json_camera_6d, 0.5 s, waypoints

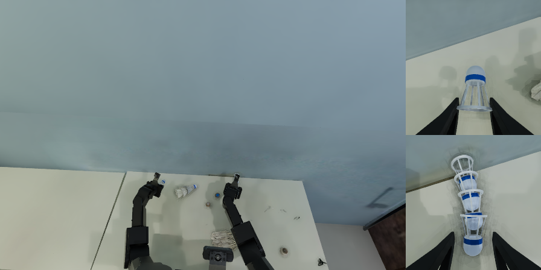R 201 345 1349, 25 7 96, 92 30 -26, 45. L -270 321 1327, 28 -1 96, 91 32 -26, 35. Camera 1257, 1 -68 -73
{"right": {"position": [0.201, 0.345, 1.349], "rotation": [0.305, -0.952, -0.009, 0.918, 0.296, -0.265], "gripper": 0.045}, "left": {"position": [-0.270, 0.321, 1.327], "rotation": [0.301, -0.948, -0.098, 0.911, 0.317, -0.265], "gripper": 0.035}}

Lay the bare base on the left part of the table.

{"right": {"position": [0.200, 0.359, 1.361], "rotation": [0.332, -0.943, 0.005, 0.906, 0.318, -0.278], "gripper": 0.013}, "left": {"position": [-0.269, 0.348, 1.353], "rotation": [0.305, -0.949, -0.084, 0.908, 0.317, -0.273], "gripper": 0.056}}
